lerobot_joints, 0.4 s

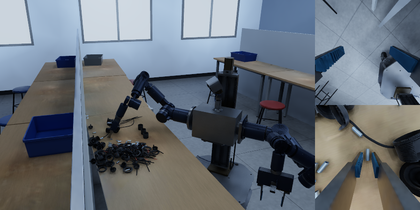R joints 73 46 87 106 100 -55 -92, 407 -679 18, 22 -39 -90, -87 -49 0, 18. L joints -151 -50 138 -118 -72 118 -64, 469 436 -39, 11 2 -99, 2 -100 -2, 92. Torso joints 227. Base. Head -58 32. Camera 1687 481 871, -81 -48 -34, -51 86 0
{"right_j1.pos": 73.2, "right_j2.pos": 45.8, "right_j3.pos": 87.1, "right_j4.pos": 106.1, "right_j5.pos": 100.4, "right_j6.pos": -55.0, "right_j7.pos": -91.7, "right_grip.pos": 20, "left_j1.pos": -150.8, "left_j2.pos": -50.1, "left_j3.pos": 137.9, "left_j4.pos": -117.6, "left_j5.pos": -71.9, "left_j6.pos": 117.7, "left_j7.pos": -64.2, "left_grip.pos": 100, "t1.pos": 227.2, "forward.pos": 0.0, "left.pos": 0.0, "turn_left.pos": 0.0, "pan.pos": -57.9, "tilt.pos": 32.0}

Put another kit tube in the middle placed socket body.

{"right_j1.pos": 73.2, "right_j2.pos": 45.8, "right_j3.pos": 87.2, "right_j4.pos": 106.0, "right_j5.pos": 100.7, "right_j6.pos": -55.3, "right_j7.pos": -91.8, "right_grip.pos": 2, "left_j1.pos": -150.8, "left_j2.pos": -50.1, "left_j3.pos": 137.9, "left_j4.pos": -117.6, "left_j5.pos": -71.9, "left_j6.pos": 117.7, "left_j7.pos": -64.2, "left_grip.pos": 100, "t1.pos": 227.2, "forward.pos": 0.0, "left.pos": 0.0, "turn_left.pos": 0.0, "pan.pos": -57.8, "tilt.pos": 31.8}
